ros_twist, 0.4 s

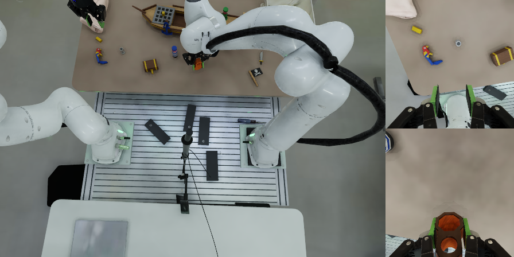R 328 -45 48, -18 -5 -98, 33 -94 -1, 41. L 388 381 252, 0 0 -100, -18 -98 0, 45. Camera -240 -26 1003, 25 0 -97, 3 -100 1

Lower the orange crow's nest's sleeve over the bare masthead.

right_twist: {linear: {x: 0.031, y: -0.003, z: 0.008}, angular: {x: 0.11, y: -0.10, z: 1.44}}
right_gripper: {position: 0.000}
left_twist: {linear: {x: 0.000, y: 0.000, z: 0.000}, angular: {x: 0.00, y: 0.00, z: 0.00}}
left_gripper: {position: 0.045}
